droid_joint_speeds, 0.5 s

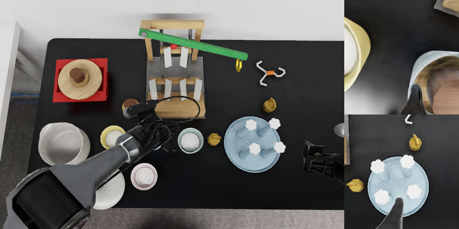R joints -9 51 -45 3 54 -3, 227 -323 329, 55 -7 -83, -13 -99 0, 82. L joints -44 122 -75 14 43 -73, 313 47 90, 16 7 -98, 31 -95 -1, 53. Camera 149 -6 859, 28 -1 -96, -2 -100 0

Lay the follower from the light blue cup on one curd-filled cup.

[0.00, 0.00, 0.00, 0.00, 0.00, 0.00, 0.18, 0.00, 0.00, 0.00, 0.00, 0.00, 0.00, 0.48]
